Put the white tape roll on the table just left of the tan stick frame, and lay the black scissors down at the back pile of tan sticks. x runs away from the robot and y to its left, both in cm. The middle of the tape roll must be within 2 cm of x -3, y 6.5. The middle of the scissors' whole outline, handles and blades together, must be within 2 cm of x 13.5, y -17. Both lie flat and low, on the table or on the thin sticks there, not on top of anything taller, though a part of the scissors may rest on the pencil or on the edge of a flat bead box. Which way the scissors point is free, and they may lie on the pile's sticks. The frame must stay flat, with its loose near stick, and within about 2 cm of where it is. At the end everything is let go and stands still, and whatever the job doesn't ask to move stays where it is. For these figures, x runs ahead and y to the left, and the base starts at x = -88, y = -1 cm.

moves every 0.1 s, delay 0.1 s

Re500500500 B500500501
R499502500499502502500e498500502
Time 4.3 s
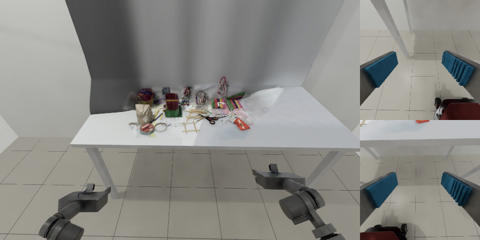C539 R596671366501568574600501498074e602628246 L410684353501569573600499500075e406631232 E500539

R499503500498504504500e496500504
R498502501498506506500e495500505
R497503502498508507500e495499507
R496504501497510509500e494499508
R495504501496511511500e492499509
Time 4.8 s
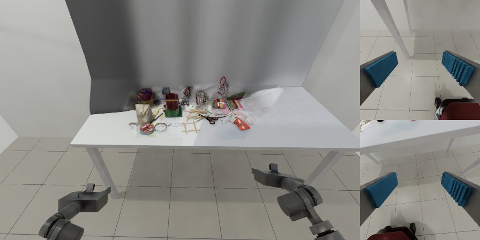C539 R596671366501570572598512487074e600628248 L410684353500569573600499500075e406631232 E500539

R494503502496512511500e491498511
R493504502496514512500e490498511
R491504501495515514500e489497512
R490504500494516515500e489496513
R488503500494517515500e488496514
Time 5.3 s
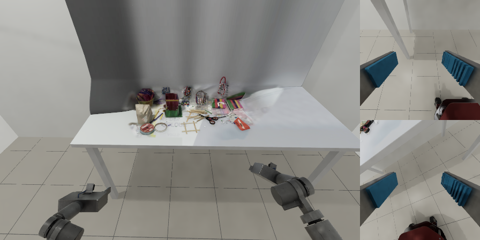C539 R593673367502576565585533459074e595627254 L410684353500569573600499500075e406631232 E500539

R486503499494518515500e487495514
R485503499494519515500e487495514
R483502498493519515500e487494515
R482501498492520515500e487493515
R481500497492520515500e486492515
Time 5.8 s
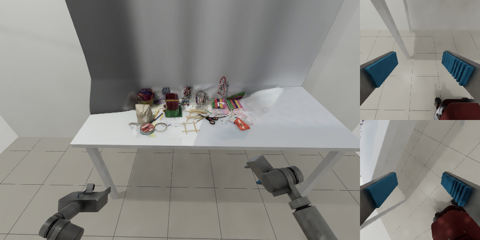C539 R585675367500583555551547428074e589624261 L410684353500569573600499500075e406631232 E500539

R479499496492520514500e486492513
R478499495492521514500e486492513
R478498494492520513500e486491512
R478497493491520512500e486491512
R477496492491520511500e486490512
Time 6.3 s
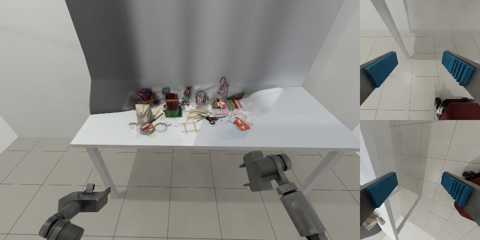C539 R576675365496590544509544411074e582620268 L410684353500569573600499500075e406631232 E500539

R477495491491519510500e487490511
R478494491491518509500e487490511
R479494491491517508500e488490510
R479494490492517507500e488490509
R480493490492516506500e489491508
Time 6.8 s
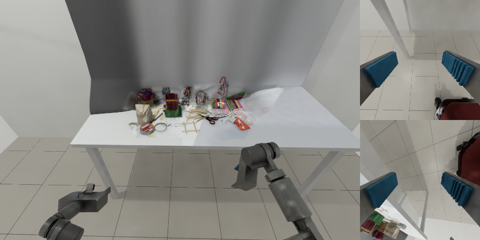C539 R564672360492595530467526409074e575614275 L410684353500569573600499500075e406631232 E500539

R482493490492514505500e490490508
R484493491493513504500e490491507
R485494491493512504500e491492506
R486494491494511503500e492492506
R488494492495509502500e493493504
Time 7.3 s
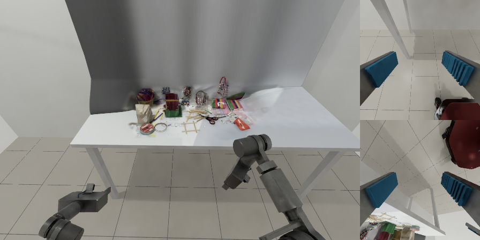C539 R555669355489598519438508422074e570609278 L410684353500569573600499500075e406631232 E500539

R490495493495507501500e494494504
R492496495496506501500e495495504
R495497496498504501500e496497502
R497498497e498498501
R498500498e499499501
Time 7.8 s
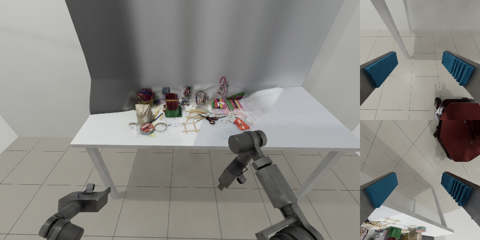C539 R551667352488598514429502429074e568607280 L410684353500569573600499500075e406631232 E500539

hold
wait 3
L507502501499501499500e501500503
L528505504496502495500e504500513
L555507506491504490500e508500526
L579506505487508488500e511498537
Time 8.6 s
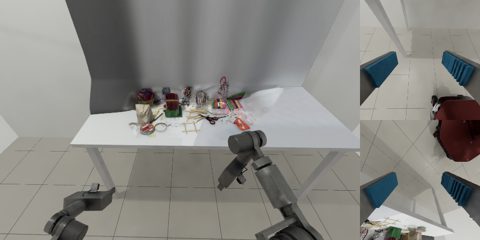C539 R551667352488598514429501429074e567607280 L418686353506572569600494498075e407631237 E500539

L596501500485512488500e514494545
L604494490482515490500e516490551
L600486478480518495500e518484555
L587481467481521501500e520478555
L565478460482521507500e520473553
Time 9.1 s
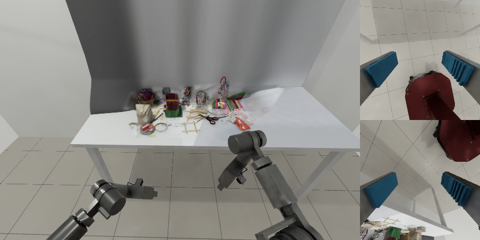C539 R551667352488598514429501429074e567607280 L469684346532588535594475478075e415625262 E500539

L541478458484520513500e519469549
L518477463487519517500e519466544
L500478470490515519500e517467536
L490480479494511518500e514471527
L487484486496508514500e510478519
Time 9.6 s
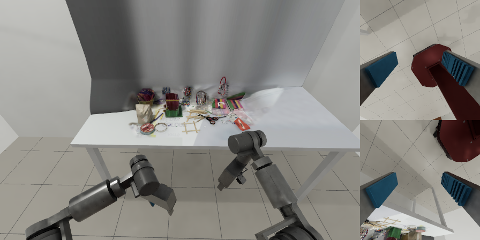C539 R551667352488598513429501429074e567607280 L483673326511599502588491453075e425609285 E500539

L491490494498505509500e506487510
L497496499500502503500e503495504
hold
hold
hold
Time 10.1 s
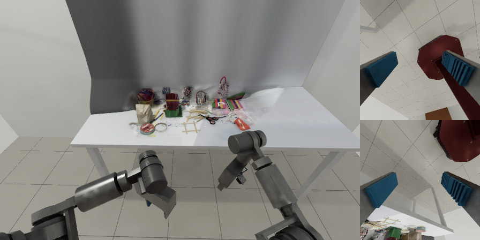C539 R551667352488598513429501429074e567607280 L480669324501600499585499448075e428604290 E500539

hold
B505500500
B510500500
B515500500
B517500500
B518500501
B518500500
B518500500
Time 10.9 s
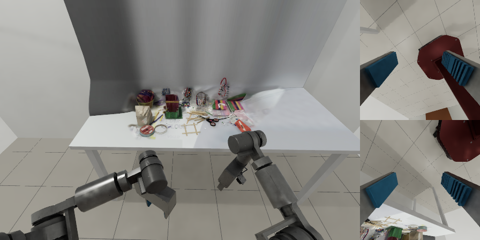C539 R548667354488598514429501429074e564607282 L477669326500600499585499447075e424604292 E500539

B518500500
B518500500
B518500500
B518500500
B518500500
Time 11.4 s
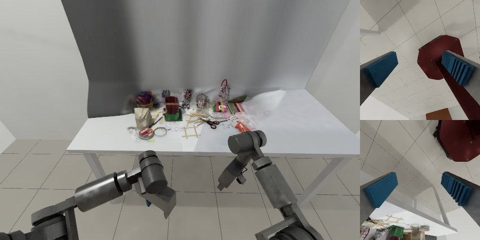C539 R548665352488598513430501429074e565606280 L478668324500600499585499448075e425602290 E500539

B518500500
B518500500
B518500500
B518500500
B517500500
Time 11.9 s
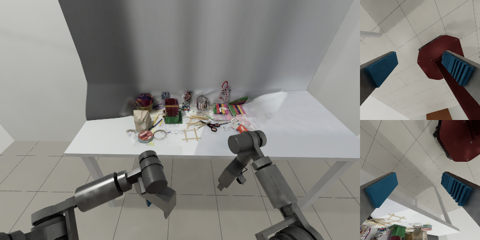C539 R547665349489598514428501430074e563606277 L477668322500600499584499446075e423602288 E500539

B517500500
B517500500
B518500500
B518500500
B518500500
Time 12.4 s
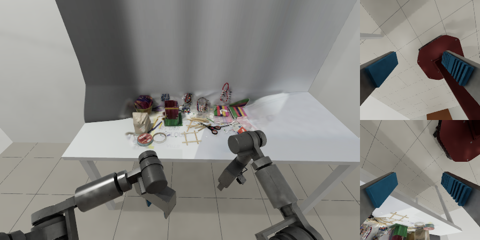C539 R546669354488598513430501429074e563609282 L476672326500600499585499448075e423606292 E500539

B518500500
B518500500
B518500500
B518500500
B518500500
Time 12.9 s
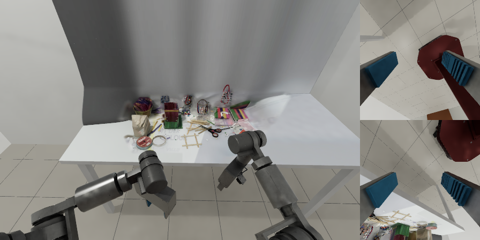C539 R547668351488598513429501429074e564609279 L477671324500600499585499448075e424606289 E500539

B518500500
B518500500
B518500500
B518500500
B518500500
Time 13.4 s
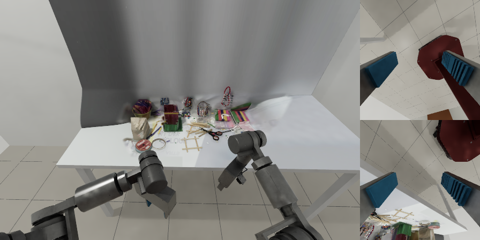C539 R548668352488598513430501429074e565609280 L478671324500600499585499448075e425605290 E500539

B518500500
B518500500
B518500500
B518500500
B517500500
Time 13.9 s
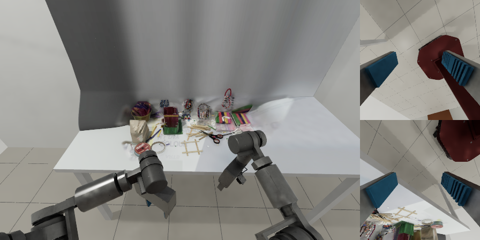C539 R548669351488598514429501429074e564609278 L477672323500600499585499447075e424606289 E500539

B517500500
B517500500
B518500500
B518500500
B518500500
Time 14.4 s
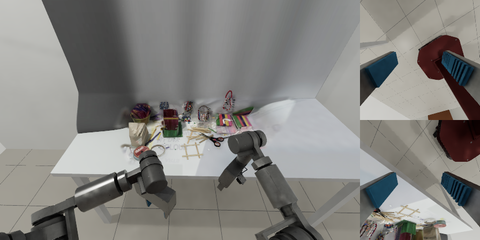C539 R551670353488598514429501430074e568610281 L481673326500600499585499447075e428607292 E500539

B518500500
B518500500
B518500500
B518500500
B518500500
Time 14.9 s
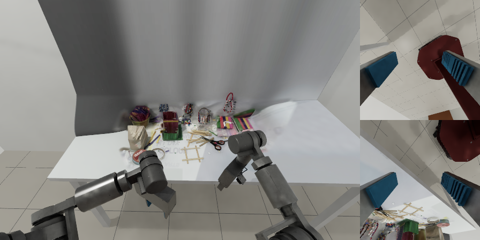C539 R553667351488598513430501429074e570608279 L483670323500600499585499448075e430605288 E500539

B518500500
B518500500
B518500500
B518500500
B518500500
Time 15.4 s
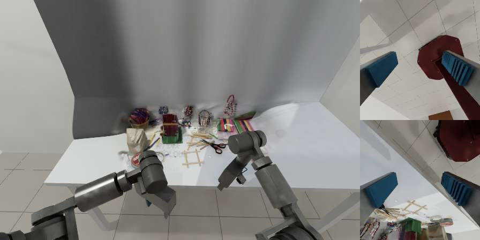C539 R547666350488598514429501429074e563607278 L476669322500600499585499447075e423604288 E500539

B518500500
B518500500
B518500500
B518500500
B518500500
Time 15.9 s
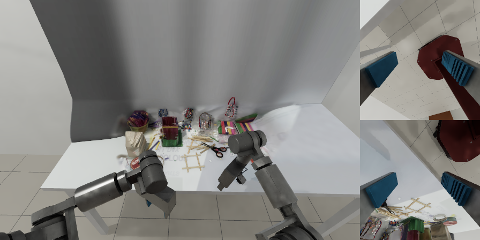C539 R547670354488598513430501429074e564611282 L477673326500600499585499448075e424607291 E500539

B518500500
B518500500
B517500500
B518500500
B518500500
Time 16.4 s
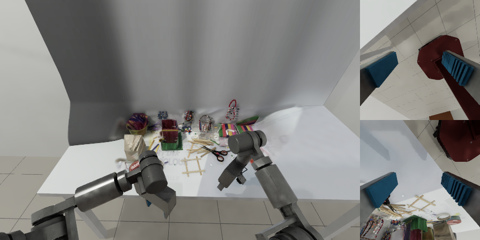C539 R549666352488598514429501429074e566606280 L479668324500600499585499447075e426603290 E500539

B518500500
B518500500
B518500500
B518500500
B518500500
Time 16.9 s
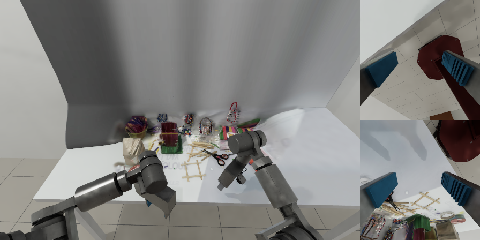C539 R550668353488598513430501428074e568608281 L480670324500600499586499448075e428605289 E500539

B518500500
B517500500
B517500500
B517500500
B518500500
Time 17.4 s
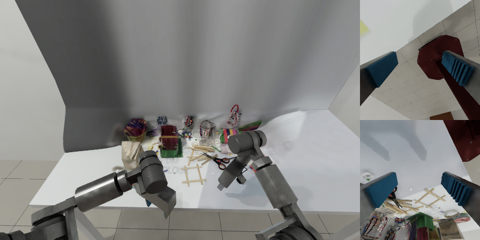C539 R547669352489598514429501430074e563609280 L477671325500600499585499447075e423606291 E500539

B518500500
B518500500
B518500500
B518500500
B518500500
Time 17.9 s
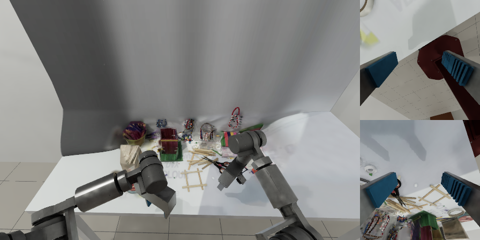C539 R550668350488598513430501428074e567609278 L480671322500600499586499449075e427606287 E500539

B518500500
B518500500
B518500500
B518500500
B518500500
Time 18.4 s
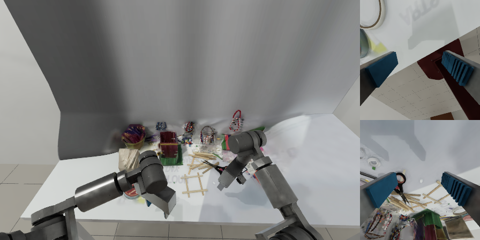C539 R549669353488598513430501429074e566609281 L479672325500600499585499448075e426606290 E500539

B518500500
B518500500
B518500500
B518500500
B518500500
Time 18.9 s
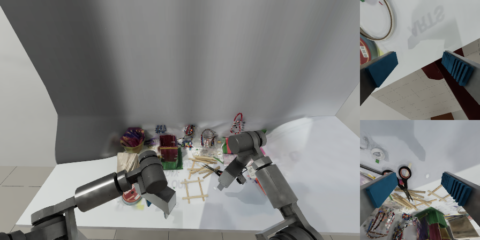C539 R553668349489598514429501430074e568608277 L482670323500600499585499447075e429605289 E500539

B518500500
B518500500
B518500500
B517500500
B517500500
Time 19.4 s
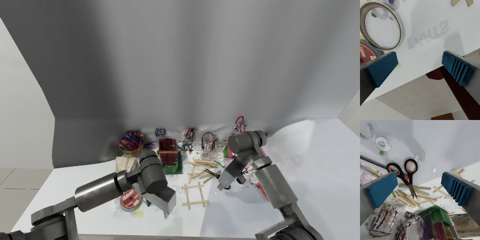C540 R546669352488598513430501429074e563610280 L476672324500600499585499448075e423606289 E500539

B517500500
B518500500
B518500500
B518500500
B518500500
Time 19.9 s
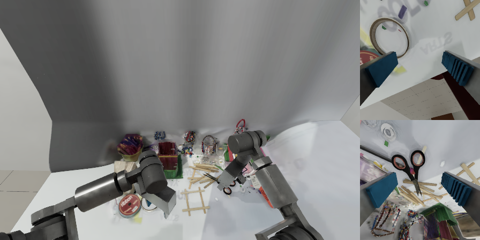C539 R550671356488598513430501429074e567611284 L480674327500600499586499448075e427608292 E500539

B518500500
B518500500
B518500500
B518500500
B513500500
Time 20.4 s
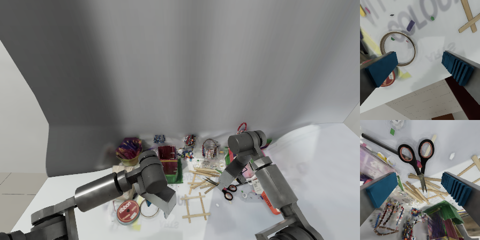C539 R549667349488598513429501429074e565607277 L478669322500600499585499447075e425604288 E500539

B508500500
hold
hold
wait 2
L497504498500499500495
L495507497500499500495
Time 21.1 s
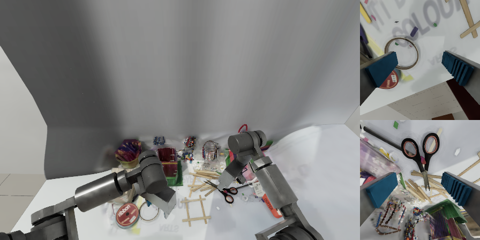C539 R549669349488598514429501430074e566609277 L479672321501600499585499447073e426607287 E500539

L496506497500500501490
L498506498500500501490e505508491
L498508499500499500490e505510490
L498508498500499499490
L498507499500500500490
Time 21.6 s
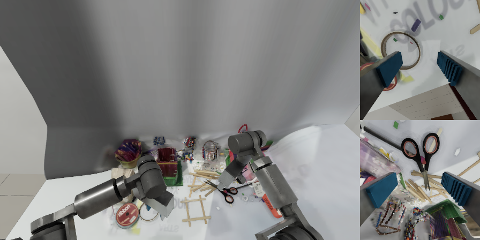C539 R549669349488598514429501430074e566609277 L477675320500600499586500448057e426610284 E500539

L499507500500500501490
L500506500500500500490
L500505499500500500490e504505494
L500504499500500500490e505505494
L501504500499499500490
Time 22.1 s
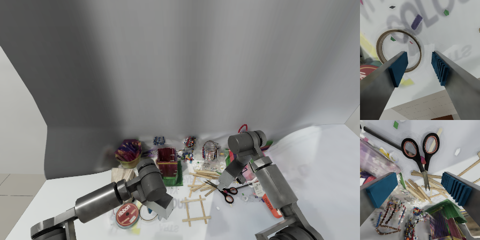C539 R549669349488598514429501430074e566609277 L477679320500600500586500449038e426611282 E500539

L500504500500500500492
L500503500500500500495
L500503500
L500504500
L500504500
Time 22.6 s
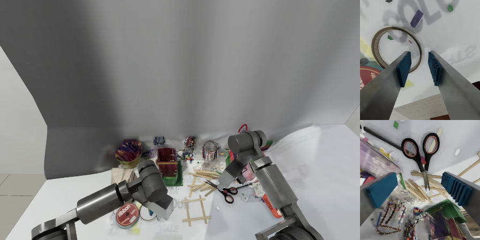C539 R549669349488598514429501430074e566609277 L476681320499600499586500449028e427612282 E500539

L500503500
L500503500
L500504500e502504495
L500504500e502504495
L500504499
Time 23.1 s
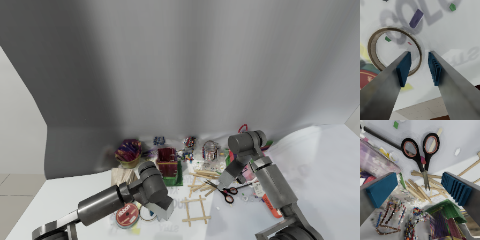C539 R549669349488598514429501430074e566609277 L476682320499600499586500449028e427613281 E500539

L500503500
L500502500500501500495
L500501500500500500495
L500501500500500500490
L500500500500500500490
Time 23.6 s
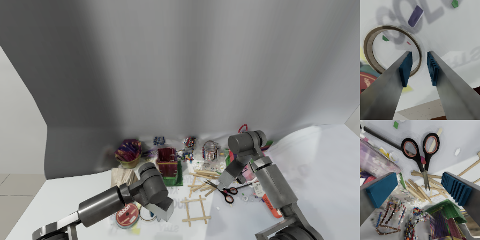C539 R549669349488598514429501430074e566609277 L476683320499600499586500449022e428613280 E500539

L500500500500500500491
L500500500500500500492
L500500500500500500494
L500500500500500500495
L500500500500500500495
